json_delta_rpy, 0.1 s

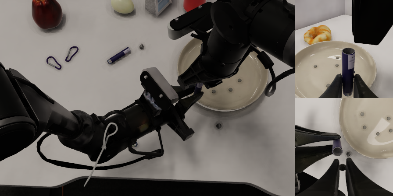R 281 -89 165, 8 5 -100, 57 -82 0, 7. L 282 -67 102, 58 -77 -27, -79 -61 2, 12. Camera -9 -8 715, 41 5 -91, 7 -100 -2

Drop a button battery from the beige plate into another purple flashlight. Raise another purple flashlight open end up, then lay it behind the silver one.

{"right": {"position": {"x": 0.2, "y": -0.5, "z": 0.1}, "grip": 0.00}, "left": {"rotation": {"roll": 0.2, "pitch": 0.2, "yaw": 0.0}, "grip": 0.00}}
